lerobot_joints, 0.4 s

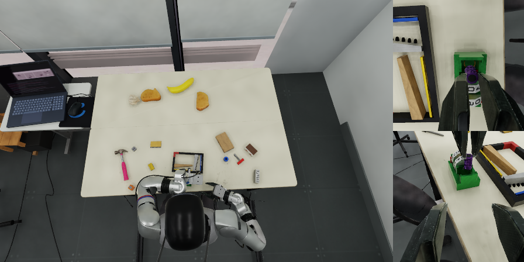R joints 27 -42 13 -13 14 -17 44, 137 -87 56, 39 85 -34, 91 -42 -1, 45. L joints -58 19 -76 -26 38 92 -90, 179 -1 64, -1 -18 -98, -99 15 -2, 12. Camera 68 -35 1104, 35 -2 -94, -7 -100 0
{"right_j1.pos": 26.7, "right_j2.pos": -42.3, "right_j3.pos": 13.1, "right_j4.pos": -13.0, "right_j5.pos": 13.9, "right_j6.pos": -16.6, "right_j7.pos": 44.3, "right_grip.pos": 55, "left_j1.pos": -58.3, "left_j2.pos": 18.9, "left_j3.pos": -76.2, "left_j4.pos": -26.4, "left_j5.pos": 38.0, "left_j6.pos": 91.8, "left_j7.pos": -90.1, "left_grip.pos": 14}

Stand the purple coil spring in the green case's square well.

{"right_j1.pos": 26.7, "right_j2.pos": -42.3, "right_j3.pos": 13.1, "right_j4.pos": -13.0, "right_j5.pos": 13.9, "right_j6.pos": -16.6, "right_j7.pos": 44.3, "right_grip.pos": 55, "left_j1.pos": -58.0, "left_j2.pos": 18.7, "left_j3.pos": -76.0, "left_j4.pos": -26.4, "left_j5.pos": 38.4, "left_j6.pos": 91.4, "left_j7.pos": -90.8, "left_grip.pos": 0}
